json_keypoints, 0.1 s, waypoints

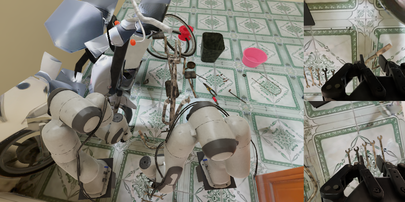R -81 -22 274, -18 -24 -95, -89 45 6, 33. L 235 210 278, -1 0 -100, 96 -27 -1, 39. Camera -167 18 1434, 53 -2 -85, -7 -100 -2
{"right": {"points": [-59.1, 6.6, 388.4, -57.3, -33.7, 272.3, -104.7, -9.6, 275.4]}, "left": {"points": [235.5, 209.7, 398.1, 263.0, 201.7, 278.0, 206.4, 217.4, 278.3]}}

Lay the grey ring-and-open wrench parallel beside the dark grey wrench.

{"right": {"points": [-26.0, -36.7, 464.7, -25.6, -80.1, 349.6, -72.8, -54.0, 352.3]}, "left": {"points": [235.4, 209.6, 399.0, 263.3, 201.8, 278.9, 207.3, 217.8, 279.0]}}
